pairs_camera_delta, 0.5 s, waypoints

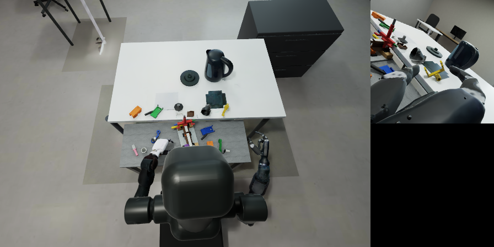R 391 75 982, -67 -66 33, 62 -75 -24, 45, tips -1 95 168, -4 160 182, -10 98 117, -31 99 119, -48 100 120. L -91 155 1112, 45 32 84, 20 -95 25, 47, tips -8 107 159, -6 176 167, 8 110 110, 33 113 109, 41 114 111. Camera 1092, -2 -40 -92

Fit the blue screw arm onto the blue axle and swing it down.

R: position x=+0 y=+0 z=+0 grip=+6 thumb thumb_x=+0 thumb_y=+1 thumb_z=+0 index index_x=+0 index_y=+0 index_z=+0 | L: position x=-119 y=-41 z=+63 rotation rx=-4.9 ry=-34.7 rz=+6.5 grip=+6 thumb thumb_x=+0 thumb_y=+0 thumb_z=+0 index index_x=+0 index_y=+0 index_z=+0
